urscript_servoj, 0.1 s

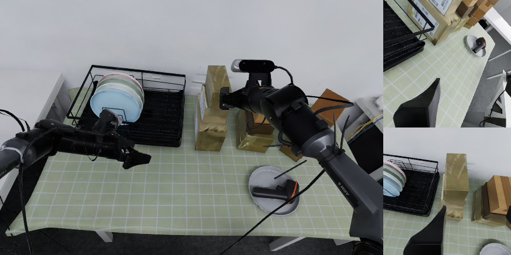R joints 17 84 -77 -20 40 27, 421 -224 344, 76 2 -65, 1 -100 -1, 91. L joints -9 102 -62 -71 57 75, 344 56 207, 12 -82 -57, -75 -45 49, 100. Camera 0 4 765, 60 -16 -79, -12 -99 11
servoj([0.2997, 1.4716, -1.3413, -0.3570, 0.7050, 0.4659]) # right
rq_move(22) # right
servoj([-0.1513, 1.7771, -1.0906, -1.2443, 0.9883, 1.3056]) # left
rq_move(0) # left

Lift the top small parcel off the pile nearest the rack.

servoj([0.3296, 1.6086, -1.5490, -0.3800, 0.8097, 0.4951]) # right
servoj([-0.1958, 1.9254, -1.2268, -1.3097, 1.0784, 1.3652]) # left
